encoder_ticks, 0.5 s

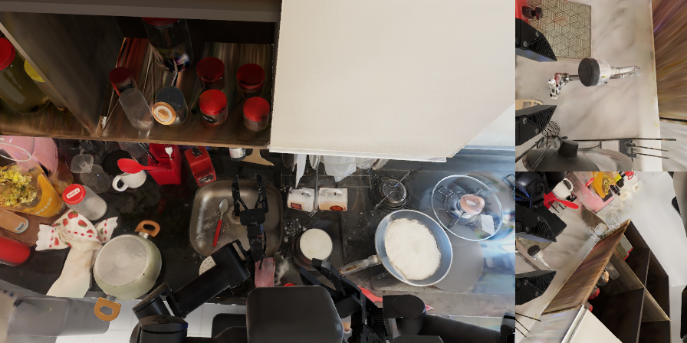R joints -67 -88 129 -140 30 -19 -57, 219 -81 318, 54 77 35, 37 -59 72, 40. L joints -15 25 -54 -100 9 -11 65, 516 101 224, 95 18 24, 18 -98 0, 60. Camera 74 54 1197, 43 1 -90, 5 -100 1
1284,1048,3513,461,2391,1834,1398,40,1880,2333,1436,905,2147,1922,2786,60

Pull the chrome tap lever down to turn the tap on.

1284,1048,3513,461,2391,1834,1398,40,1880,2331,1433,902,2145,1921,2784,60
